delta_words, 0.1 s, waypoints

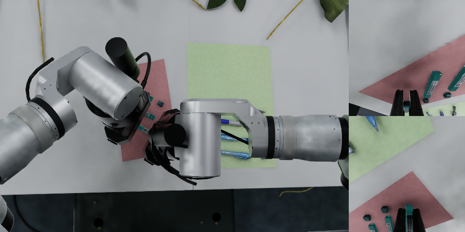R 121 833 76, -11 99 6, -47 0 -88, 8. L 71 833 103, 29 94 -16, 48 0 88, 9. Camera 860, 18 97 14, 98 -19 0

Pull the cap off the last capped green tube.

R right 4 down 3 near 1 tipright 1 close 8 L left 11 down 1 away 6 tipaway 1 tipleft 1 close 4
